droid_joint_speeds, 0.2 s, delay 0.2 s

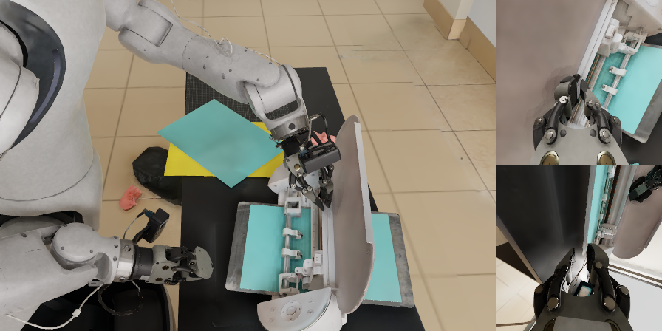R joints -128 -60 63 -112 -165 12 35, 243 -202 49, 91 0 -42, 42 -3 91, 21. L joints 40 -88 -34 -63 78 -34 -28, 483 -149 122, 28 -70 -66, -95 -12 -28, 0. Camera 220 -718 808, 14 71 -69, 98 -19 0

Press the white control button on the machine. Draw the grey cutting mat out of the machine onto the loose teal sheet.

[0.08, 0.11, -0.12, 0.01, 0.05, 0.01, 0.10, 0.81, 0.00, 0.01, 0.00, 0.00, 0.00, 0.00, 0.01, 1.00]
